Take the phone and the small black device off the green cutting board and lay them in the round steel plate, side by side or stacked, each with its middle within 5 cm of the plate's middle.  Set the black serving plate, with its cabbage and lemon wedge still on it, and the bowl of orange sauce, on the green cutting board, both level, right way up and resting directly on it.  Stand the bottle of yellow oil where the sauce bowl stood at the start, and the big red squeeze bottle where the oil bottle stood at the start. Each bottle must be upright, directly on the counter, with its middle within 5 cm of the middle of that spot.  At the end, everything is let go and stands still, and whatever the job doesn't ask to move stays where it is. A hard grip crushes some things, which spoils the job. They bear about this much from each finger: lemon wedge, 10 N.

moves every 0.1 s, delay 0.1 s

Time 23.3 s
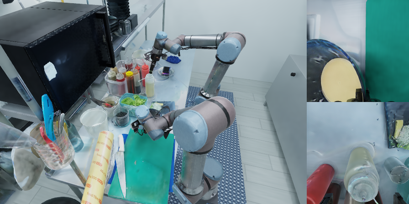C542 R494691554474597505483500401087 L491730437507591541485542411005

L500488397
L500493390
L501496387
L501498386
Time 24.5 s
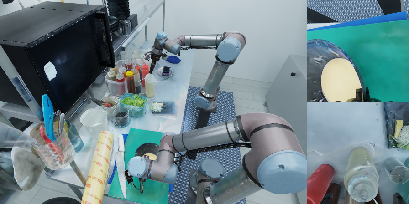C542 R494691554474597505483500401087 L491727356508591542485542411005

L500504407
L500509421
L500518446
L499524466
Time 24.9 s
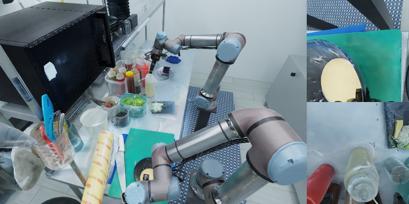C542 R494691554474597505483500401087 L491729335508590542485543411005

L499524481
L498522491
L499516496500500500535
L499509498500500500535
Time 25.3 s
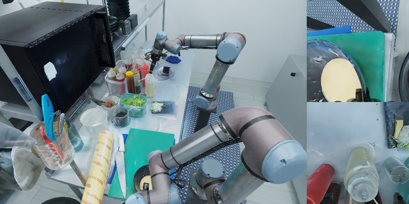C542 R494691554474597505483500401087 L491734330508590542485543411005

L499504499500500500535
L499502499499500501535
L499501499499500501527
L499500499499500501512
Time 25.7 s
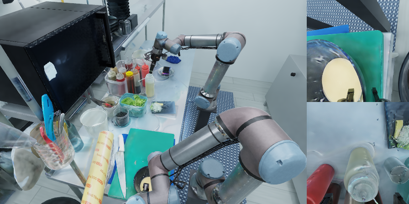C542 R494691554474597505483500401087 L491736330508590542485543411040

hold
hold
hold
hold
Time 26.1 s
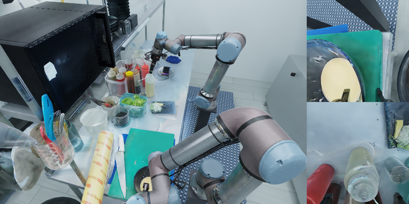C542 R494691554474597505483500401087 L491735330507591541485542410040

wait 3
L500494497
L499488495
L498470488
L496453481
L497445501501501500477
L498441522502502500477
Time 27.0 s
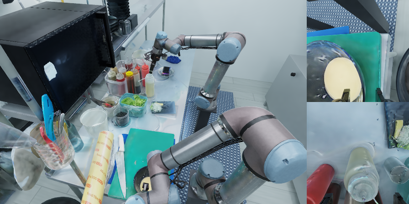C542 R494691554474597505483500401087 L490728327507591541485542411040

L500453557503503499477
L502466586504503499490
L504477606504504499486
L507486618504504499500
